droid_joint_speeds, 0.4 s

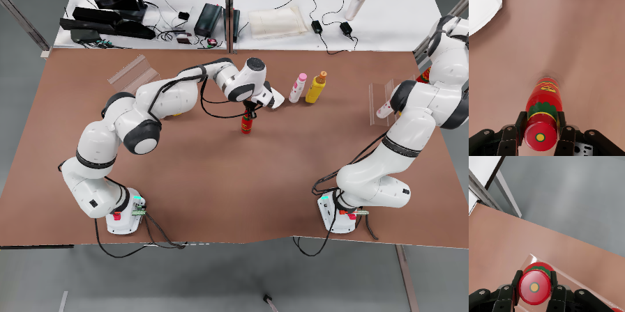R joints -20 37 -24 -70 4 123 30, 630 -1038 312, 15 -37 -92, -93 -37 -1, 36. L joints -52 39 -8 -76 6 114 18, 406 -84 174, 0 0 -100, -98 -21 0, 37. Camera -205 0 1213, 35 -1 -94, 0 -100 1

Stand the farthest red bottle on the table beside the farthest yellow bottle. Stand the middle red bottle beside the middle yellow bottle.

[-0.01, -0.02, 0.00, 0.08, 0.00, -0.08, -0.02, 1.00, 0.00, -0.03, 0.00, 0.06, 0.00, -0.10, 0.00, 1.00]
